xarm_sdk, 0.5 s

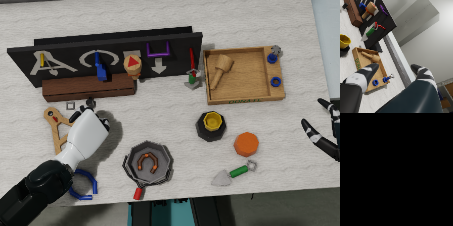R 443 -318 259, 76 63 -14, 48 -40 78, 56, tips -5 54 202, 1 123 199, -12 80 139, -35 88 135, -57 99 133. L 480 207 127, 51 16 -84, 59 -78 21, 19, tips -15 88 186, -7 160 172, 5 111 123, 28 117 119, 51 127 115. Camera 150 28 1231, 30 -2 -95, -6 -100 0
right.set_servo_cartesian([443.3, -317.5, 258.8, 100.1, -37.5, 123.5])
right.set_gripper_position(500)
right.move_thumb(-4.7, 54.3, 201.8)
right.move_index(1.3, 122.6, 199.3)
right.move_middle(-12.0, 80.3, 138.7)
right.move_ring(-34.9, 88.4, 134.7)
right.move_little(-57.2, 99.3, 133.5)
left.set_servo_cartesian([479.5, 207.5, 127.1, 166.0, -29.5, 43.8])
left.set_gripper_position(171)
left.move_thumb(-15.3, 87.9, 185.8)
left.move_index(-6.9, 160.3, 172.5)
left.move_middle(4.9, 110.9, 123.2)
left.move_ring(28.0, 116.9, 118.5)
left.move_little(51.2, 127.1, 114.9)

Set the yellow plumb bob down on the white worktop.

right.set_servo_cartesian([443.3, -317.6, 258.8, 100.0, -37.6, 123.5])
right.set_gripper_position(553)
right.move_thumb(-4.8, 55.0, 201.8)
right.move_index(1.2, 122.2, 199.3)
left.set_servo_cartesian([494.8, 108.5, 99.5, 171.9, 2.7, 62.3])
left.set_gripper_position(0)
left.move_thumb(-15.3, 87.7, 185.7)
left.move_index(-6.9, 160.9, 172.5)
